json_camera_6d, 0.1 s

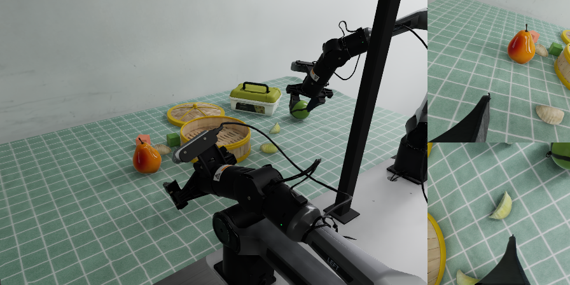R 276 -115 1059, -20 57 79, 98 8 19, 55. L -53 65 692, -56 -2 83, 72 -50 48, 100. Camera 511, 0 -88 -47
{"right": {"position": [0.276, -0.115, 1.059], "rotation": [-0.050, -0.815, 0.578, 0.978, 0.077, 0.192], "gripper": 0.055}, "left": {"position": [-0.053, 0.065, 0.692], "rotation": [-0.406, -0.866, -0.293, 0.721, -0.500, 0.480], "gripper": 0.100}}

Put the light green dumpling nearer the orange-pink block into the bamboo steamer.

{"right": {"position": [0.252, -0.108, 1.073], "rotation": [0.035, -0.805, 0.592, 0.994, 0.090, 0.064], "gripper": 0.054}, "left": {"position": [-0.053, 0.065, 0.692], "rotation": [-0.406, -0.866, -0.293, 0.721, -0.500, 0.479], "gripper": 0.100}}
